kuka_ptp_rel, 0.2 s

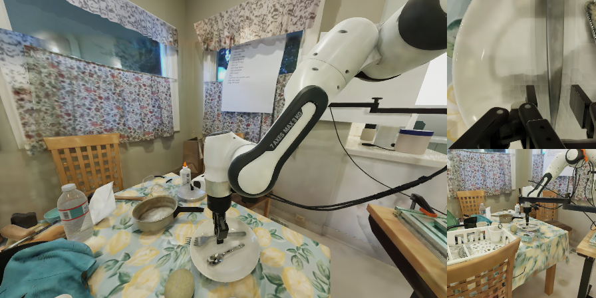R joints -3 54 11 -94 -15 145 -21, 652 82 31, -3 1 -100, -62 78 2, 36. Camera 497 429 434, 38 -89 -26, -91 -41 4

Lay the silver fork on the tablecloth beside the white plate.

PTP_REL {A1 0.01, A2 -0.02, A3 0.01, A4 0.00, A5 0.01, A6 -0.08, A7 0.01}
GRIP(35.5)
